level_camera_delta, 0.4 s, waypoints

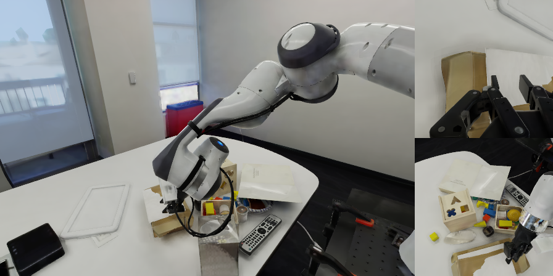R -173 512 649, -58 78 22, -31 -47 83, 34. Camera 612, -1 37 93, 100 4 0

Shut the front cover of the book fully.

R506480490500500500502
